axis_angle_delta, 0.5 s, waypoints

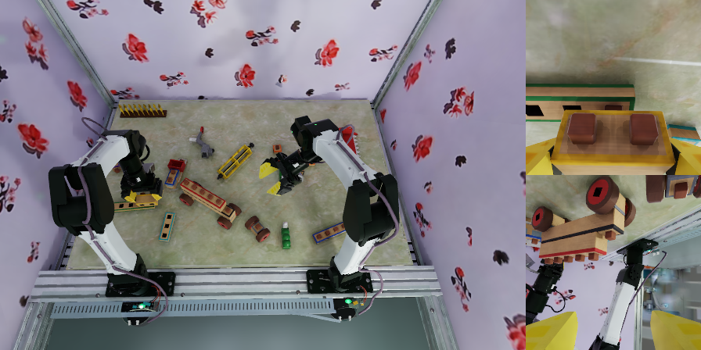R 251 -79 187, -30 76 -57, -91 -41 -7, 48. L 266 321 54, -29 -3 -96, 10 -100 0, 63. Camera -121 -44 912, 48 -3 -88, -2 -100 2

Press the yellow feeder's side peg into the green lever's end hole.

right position: 0.0 0.0 0.0; gripper: 4.8
left position: -0.8 -0.1 -0.1; rotation: -0.02 -1.00 0.04 0.5; gripper: 2.2
